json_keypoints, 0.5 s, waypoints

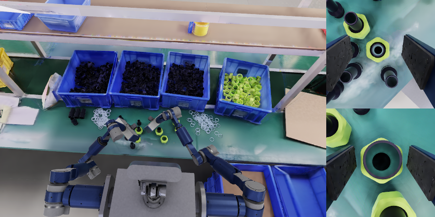R 527 68 50, 27 31 -91, 77 -64 0, 58. L 434 158 107, 29 -29 -91, -71 -70 -1, 57. Camera -110 -19 1246, 55 1 -84, 5 -100 3
{"right": {"points": [494.6, 30.7, 159.0, 496.8, 93.6, 49.6, 556.7, 43.3, 49.8]}, "left": {"points": [399.7, 192.5, 216.2, 406.9, 131.5, 106.3, 461.6, 185.1, 106.8]}}

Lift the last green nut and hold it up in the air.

{"right": {"points": [492.1, 29.4, 174.4, 494.9, 91.3, 64.9, 552.7, 41.8, 64.8]}, "left": {"points": [399.7, 192.7, 216.2, 407.0, 131.5, 106.4, 461.6, 184.7, 106.8]}}
